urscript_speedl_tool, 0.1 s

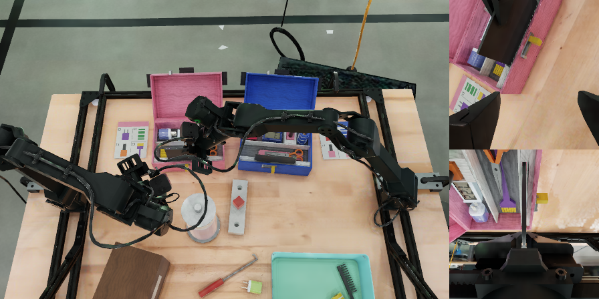R -119 913 419, -67 74 -2, 3 0 -100, 4. L -186 879 308, 22 79 57, 44 43 -78, 59. Camera 1033, -1 91 42, 100 1 0

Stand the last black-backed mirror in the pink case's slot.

speedl(in_tool([0.045, 0.002, 0.049, 0.00, 0.00, 0.00]), a=5) # right
rq_move(255) # right
speedl(in_tool([0.000, 0.000, 0.000, 0.00, 0.00, 0.00]), a=5) # left
rq_move(64) # left
